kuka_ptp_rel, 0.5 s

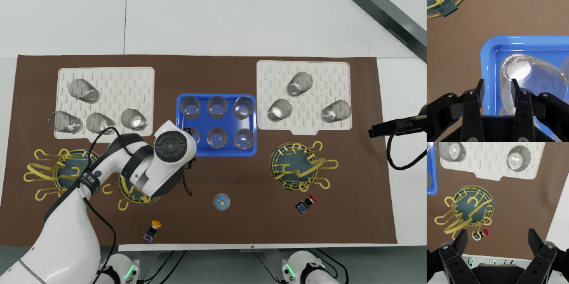R joints -3 -3 -1 -93 -2 88 -10, 529 -448 356, -4 -2 -100, 11 -99 1, 88. L joints -19 13 -20 -114 9 131 -129, 513 74 80, 6 -2 -100, 100 -1 6, 40. Camera 449 -1 856, 12 -2 -99, -1 -100 2

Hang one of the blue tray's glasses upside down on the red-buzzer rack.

L: PTP_REL {A1 -0.15, A2 0.00, A3 0.19, A4 0.00, A5 -0.20, A6 0.44, A7 0.24}
L: GRIP(0.2)
